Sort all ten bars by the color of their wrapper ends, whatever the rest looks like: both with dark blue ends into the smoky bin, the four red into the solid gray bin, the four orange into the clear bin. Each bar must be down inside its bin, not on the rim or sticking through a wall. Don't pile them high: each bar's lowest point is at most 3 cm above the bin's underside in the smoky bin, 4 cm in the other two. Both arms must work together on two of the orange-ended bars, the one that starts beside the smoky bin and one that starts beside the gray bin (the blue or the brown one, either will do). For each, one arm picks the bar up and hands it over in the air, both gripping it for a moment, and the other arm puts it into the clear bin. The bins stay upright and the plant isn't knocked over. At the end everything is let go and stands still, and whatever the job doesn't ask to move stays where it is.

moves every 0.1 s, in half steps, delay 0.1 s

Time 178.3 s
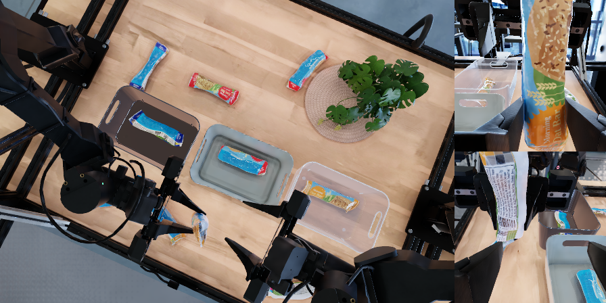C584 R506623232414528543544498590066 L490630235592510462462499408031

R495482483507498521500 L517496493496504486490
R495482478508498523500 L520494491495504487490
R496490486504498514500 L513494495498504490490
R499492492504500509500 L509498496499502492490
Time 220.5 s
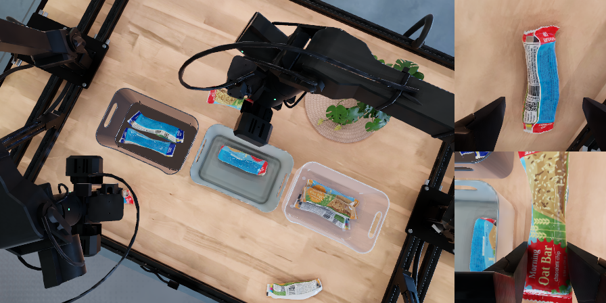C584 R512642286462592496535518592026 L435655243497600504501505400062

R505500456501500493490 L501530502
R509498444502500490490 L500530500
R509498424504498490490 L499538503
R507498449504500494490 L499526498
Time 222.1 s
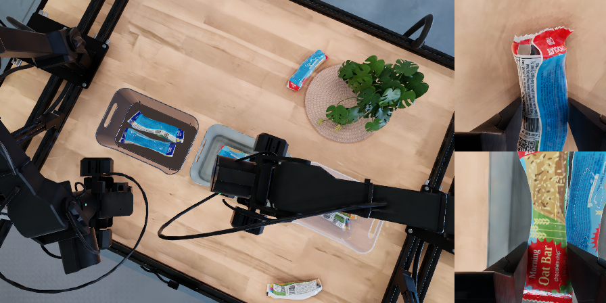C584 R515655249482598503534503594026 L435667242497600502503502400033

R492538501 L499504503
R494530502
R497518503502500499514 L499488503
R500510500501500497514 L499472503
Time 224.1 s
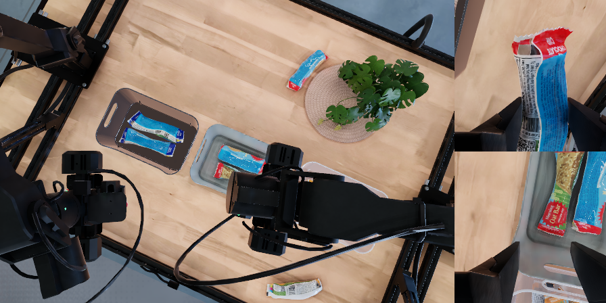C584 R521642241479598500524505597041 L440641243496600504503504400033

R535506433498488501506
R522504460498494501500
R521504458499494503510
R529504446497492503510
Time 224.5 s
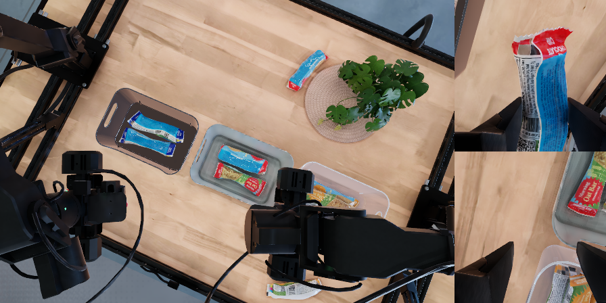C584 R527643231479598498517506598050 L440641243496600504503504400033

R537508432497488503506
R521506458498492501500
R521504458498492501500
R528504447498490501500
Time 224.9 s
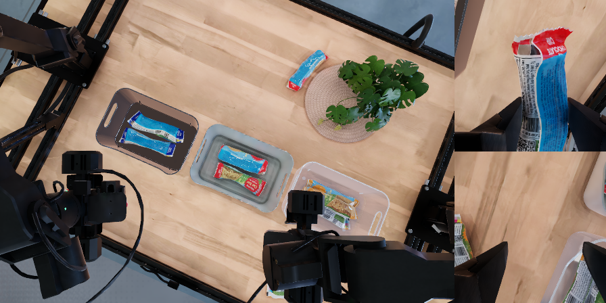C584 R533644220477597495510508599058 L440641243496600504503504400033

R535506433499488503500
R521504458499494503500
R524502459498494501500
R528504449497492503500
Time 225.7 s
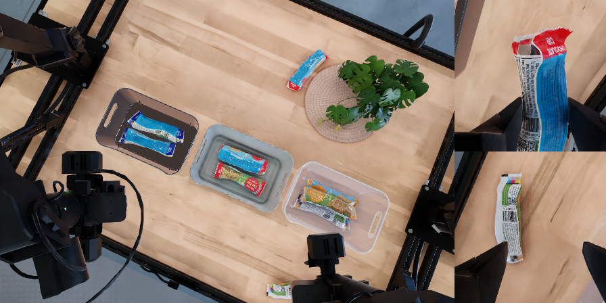C584 R544645201475596490497510599058 L440641243496600504503504400033

R515502470500496500500
R512502477
R510502483500496500500
R509502485
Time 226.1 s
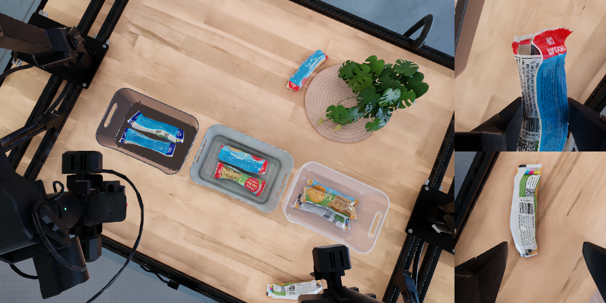C584 R547645195476596489494510599058 L440641243496600504503504400033

R506500489
R505500491500498500500
R505500491
R505502491
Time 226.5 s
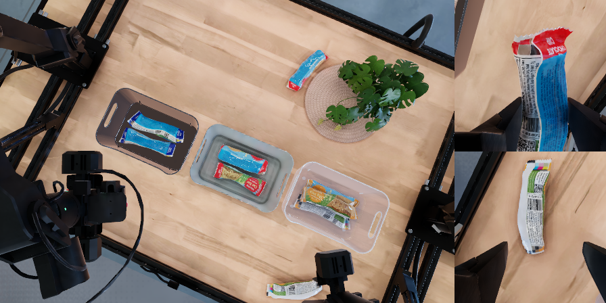C584 R548646193476596488493510599058 L440641243496600504503504400033

R504502490498498501500
R504500494
R503500497
hold
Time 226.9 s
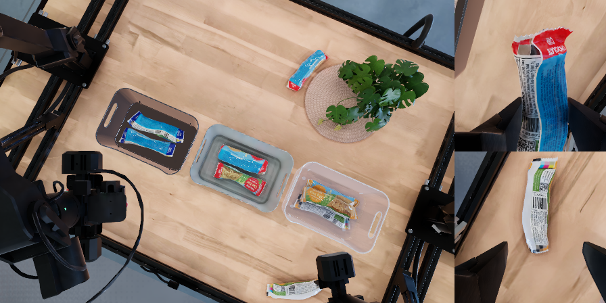C584 R549646192475596488492510599058 L440641243496600504503504400033

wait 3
L519500505500504500490
L541498509497506499490
L562498513497508499490
L570498516497510499490
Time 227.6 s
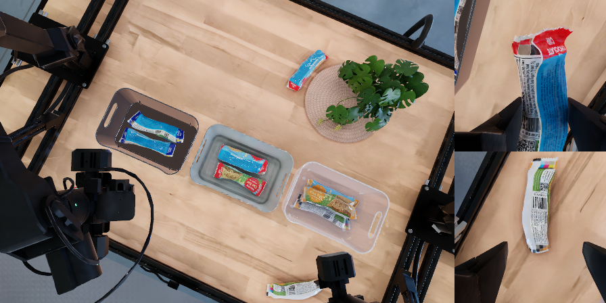C584 R549646192475596488492510599058 L445641244496600503500503400033

L572496517497512499490
L547498513499508498490
L547498508499508498490
L560498514499508498490
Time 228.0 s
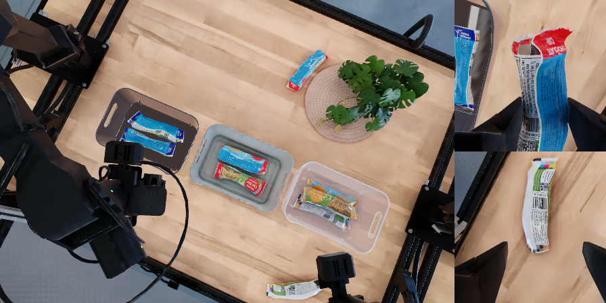C584 R549646192475596488492511599058 L457641247496600501493501400033

L575498518498510496490
L551498513499508498490
L550498511499508498490
L563498515499510498490
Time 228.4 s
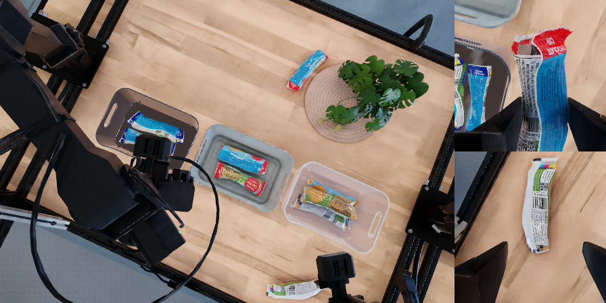C584 R549646192475596488492511599058 L469640249497600500488500401033

L573498519499512498490
L553498512499508498490
L551498513499508498490
L563498515501510497490
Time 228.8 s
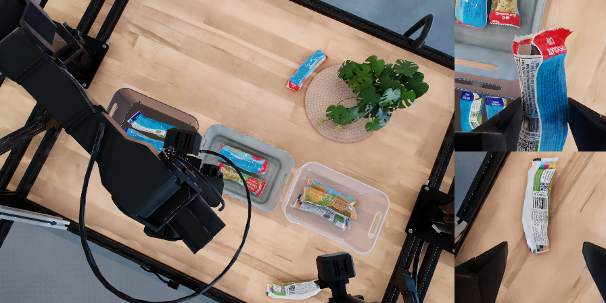C584 R549646192475596488492511599058 L481640252498600499481498402033

L573496519500510496490
L551496513498508496490
L553500512499508498490
L562502513501510497490
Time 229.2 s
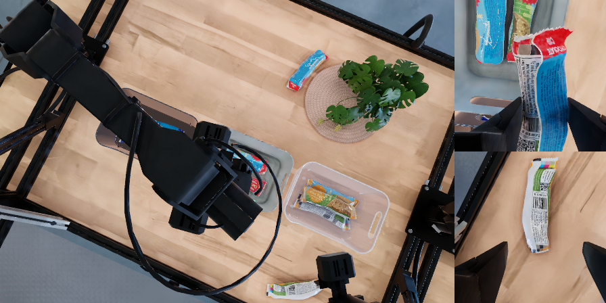C584 R549646192475596488492511599058 L493640255500600498475498403033

L572502517500510496490
L551500513501508497490
L549514512501508497490
L556526513501510497490
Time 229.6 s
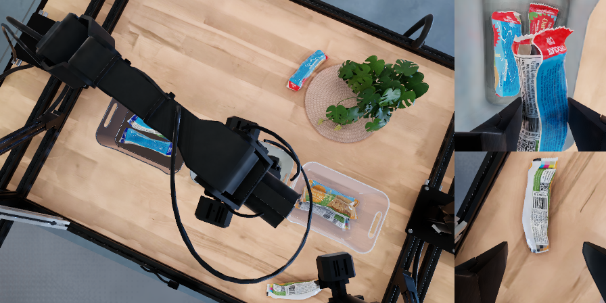C584 R549646192475596488492511599058 L505640257501600497469498405033

L565534516501510497490
L540550511503508503490
L513566505506506508490
L500548500505502507490
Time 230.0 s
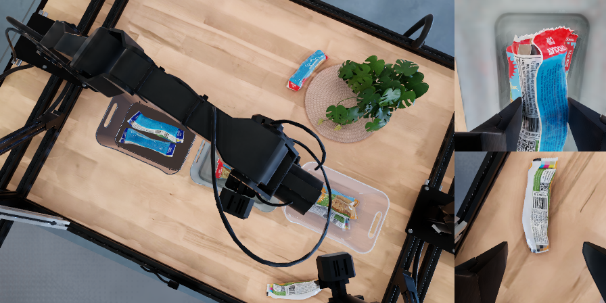C584 R549646192475596488492511599058 L515649260500600498463498407033

L500536500504500505490
L498536501504500505490
L499536503505500507490
L499530503505500507490
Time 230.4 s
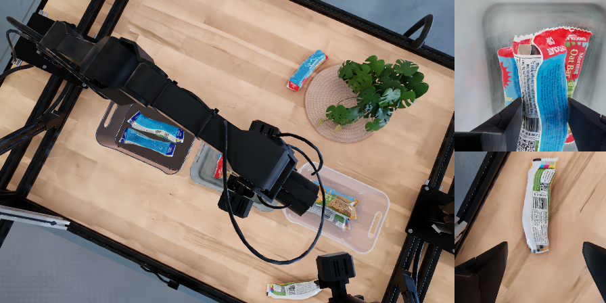C584 R549646192475596488492511599058 L514657259496600501463499407033

L500516500502500504514
L500508500501500502514
L501504502501500502512
hold
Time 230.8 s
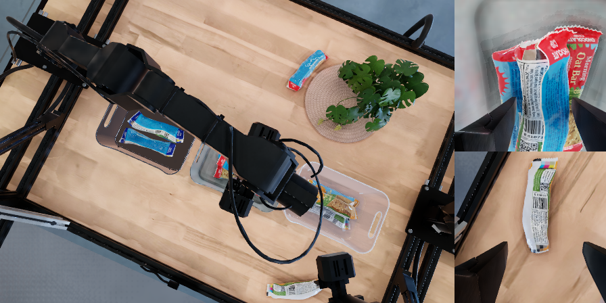C584 R549646192475596488492511599058 L514660259494600502463500407045

hold
hold
L500482500498500496500
L500464500497500493500
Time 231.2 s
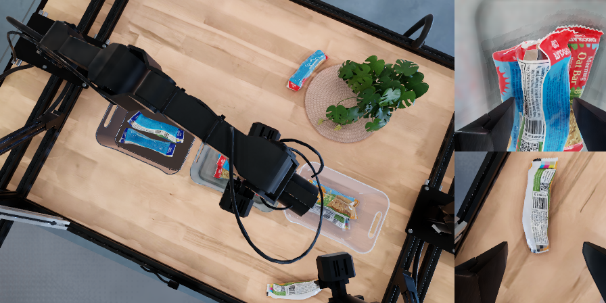C584 R549646192475596488492511599058 L514660260493600503463500407046

L501438502495488487500
L503422501494476485500
L511426515497466484500
L518436532498462486500
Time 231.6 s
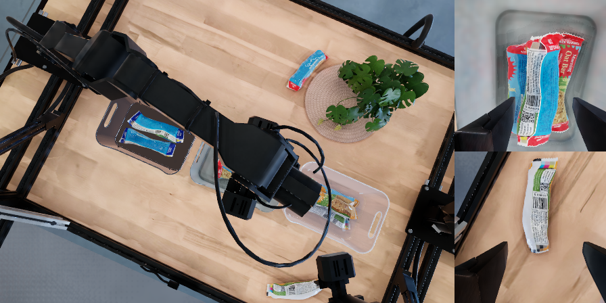C584 R549646192475596488492511599058 L515647260502600499472500404046

L526462550499462487505
L535486563499464487505
L522500543501478493500
L526504546501476491506
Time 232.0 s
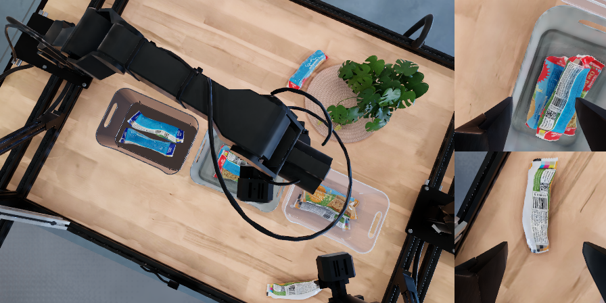C584 R549646192475596488492511599058 L520641269511599501497501400050

L529504553500470489505
L523504544500476494500
L525504548501474491506
L529506553500472489506
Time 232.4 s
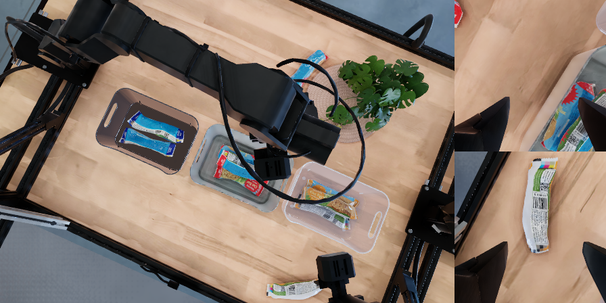C584 R549646192475596488492511599058 L524642278516599504513501401056

L522506543501476493500
L525506548501474493500
L531504552500472489500
L524506546499476492500
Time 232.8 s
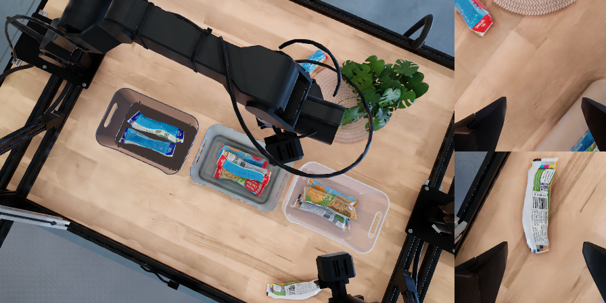C584 R549646192475596488492511599058 L529643287521598508530501405060

L525504548499474492500
L530506555501470491500
L523506544501478493500
L521506543501476493500
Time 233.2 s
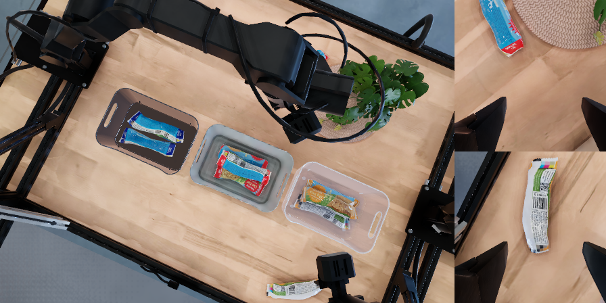C584 R549646192475596488492511599058 L534644297525596512548498412060

L521504539500478494500
L522506543500478494500
L515502531500486496500
L511502521500488496500
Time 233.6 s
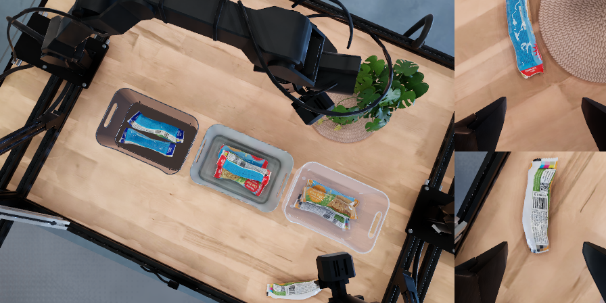C584 R549646192475596488492511599058 L538645305527595516560496420060

L512502519500488496500
L510504519500488496500
L510502518501490497500
L508502514501494497500
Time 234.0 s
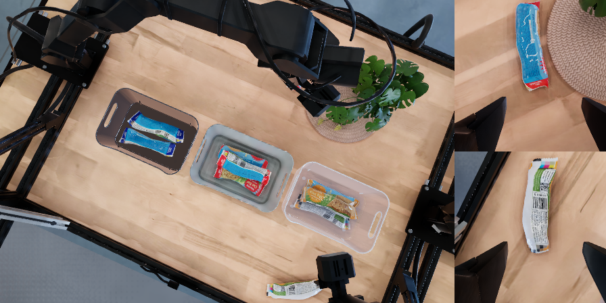C584 R549646192475596488492511599058 L540646308528594519566495425060

L507500510501494497500
L505502511499494498500
L505500511
L504502509499494498500
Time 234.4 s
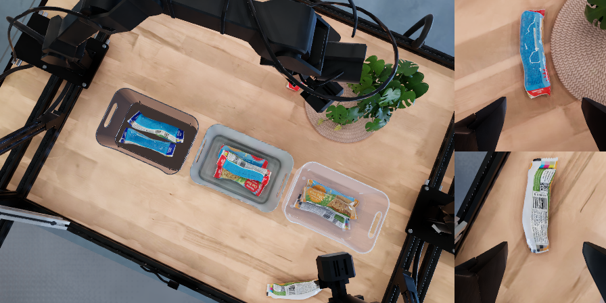C584 R549646192475596488492511599058 L541646310529594520569494427060

L505502511501494497500
L502500506
hold
hold
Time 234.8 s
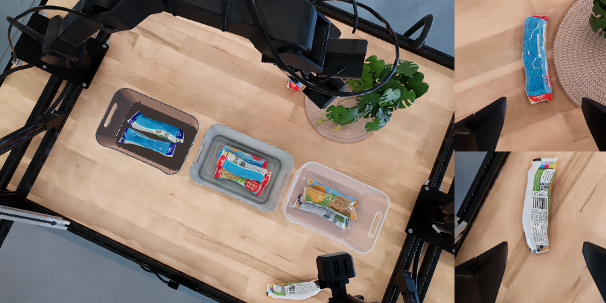C584 R549646192475596488492511599058 L542646312530593521571493429060

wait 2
R501516497500502500507 L503518503
R501536493500500500507 L508534503
R496556491500500500505 L512554508501498502500
R491568489 L516566513501496502500
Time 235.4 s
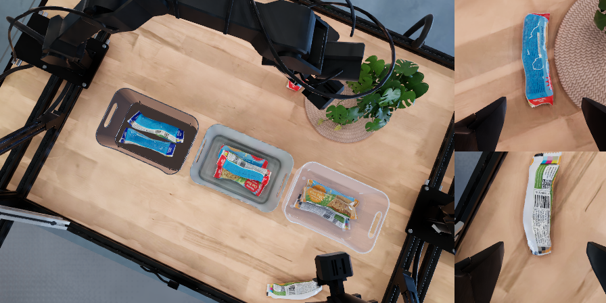C584 R549650191475596487492511599065 L542651312529593521571493430060

R492560491 L515556511
R490552491 L517548510
R488552492 L519548514
R486544493500500500483 L516540513499498498488
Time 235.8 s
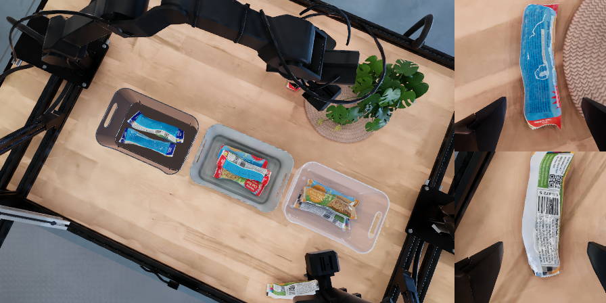C584 R548662189475596487492511599066 L545662314529593522572494431060

R490534496503500501483 L513530510499500498488
R495520498500500500460 L509518505500500500460
R497512499500500500460 L503510503500500500460
R500506500500500500463 L502506499498500501463
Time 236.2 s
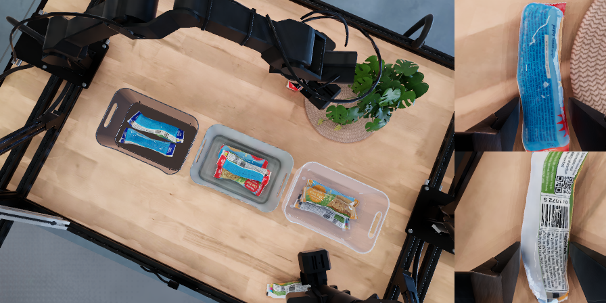C584 R546668188475596488491510599036 L547667316529593522572494431034

R500504500500500500468 L498506501499500503472
R502504499500500500468 L500504500500500500472
R503504501502500499468 L499504498500500500473
R503504501 L498506501
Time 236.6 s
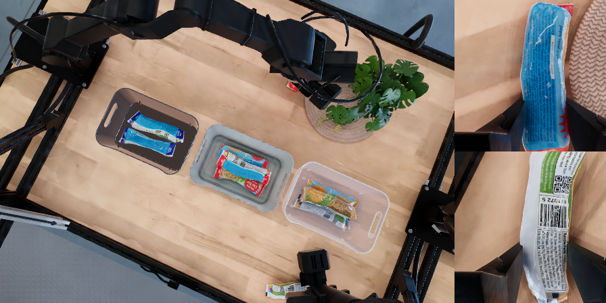C584 R546668188474596488492510599033 L548667316530593521572493431029

R503504501 L500504500
R505488502 L492488497
R510472504 L485472491
R516438513 L474438479
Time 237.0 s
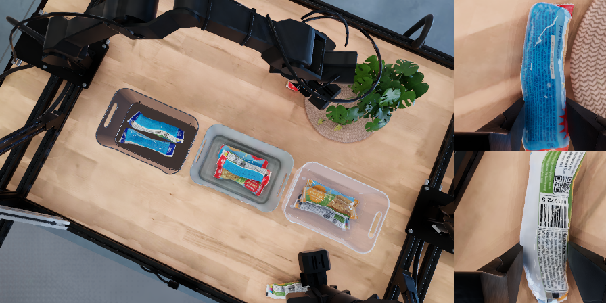C584 R547667189475596488491510599033 L547666316529593521572494431029

R524416516 L464412472
R527408528 L457406460
R528412536 L455412456
R522434532 L464436461
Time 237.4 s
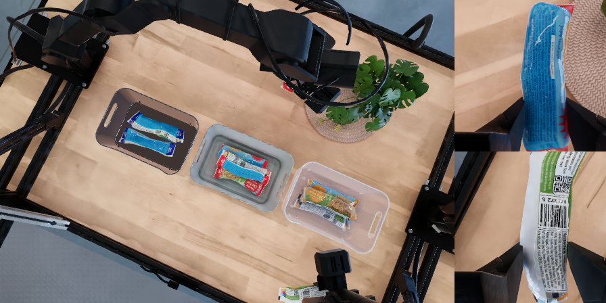C584 R551651193475596489492510599033 L540650309529593522572494431029

R515454524 L473454472
R507478510 L489478489
R502492504 L497492497
hold
